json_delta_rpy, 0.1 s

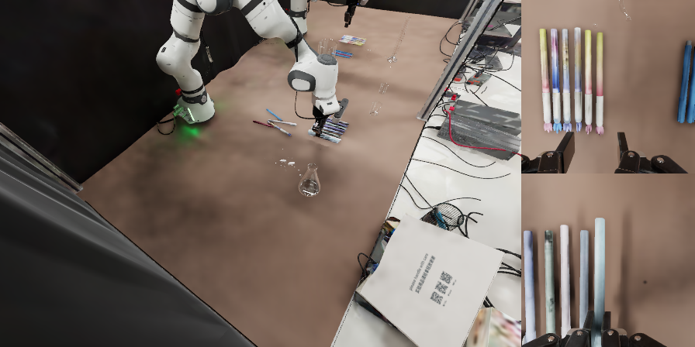R 610 -376 46, 3 1 -100, 7 -100 -1, 10. L 355 545 121, 0 0 -100, 5 -100 0, 44. Camera 886 -1148 840, -38 45 -81, 82 56 -8

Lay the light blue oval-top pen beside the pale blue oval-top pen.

{"right": {"position": {"x": 0.0, "y": -0.4, "z": 0.0}, "grip": 0.00}}
